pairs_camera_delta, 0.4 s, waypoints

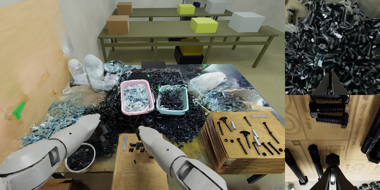R 85 364 940, 38 69 62, 2 -67 74, 9. L -279 306 968, 1 74 68, -81 40 -42, 5. Base. Camera 920, -1 -74 -67

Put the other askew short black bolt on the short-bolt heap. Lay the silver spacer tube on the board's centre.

R: position x=-2 y=-1 z=+1 rotation rx=-0.1 ry=-0.5 rz=-0.3 grip=+12 | L: position x=+11 y=+4 z=+2 rotation rx=-0.1 ry=+1.6 rz=+0.2 grip=+22 | base forward=-1 left=+0 turn_left=+0.0
